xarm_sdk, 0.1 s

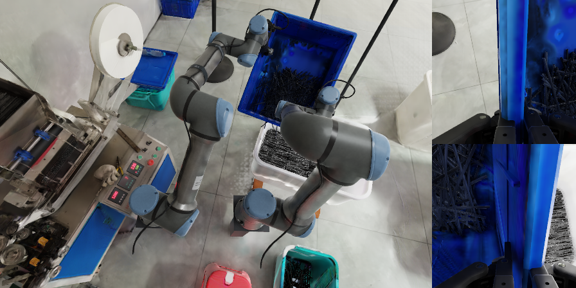R 485 -568 801, 29 -25 -92, -45 -89 10, 12. L 792 -278 931, 45 -25 -86, -42 -91 5, 6. Camera -197 -46 1778, 46 0 -89, 3 -100 2
right.set_servo_cartesian([484.5, -568.0, 800.7, 173.9, -21.9, -24.7])
right.set_gripper_position(112)
left.set_servo_cartesian([792.2, -278.2, 931.1, 176.8, -30.8, -23.0])
left.set_gripper_position(55)

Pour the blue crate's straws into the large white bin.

right.set_servo_cartesian([487.5, -584.5, 795.2, 173.8, -24.0, -24.8])
right.set_gripper_position(4)
left.set_servo_cartesian([793.5, -291.1, 930.8, 177.2, -33.2, -23.2])
left.set_gripper_position(1)
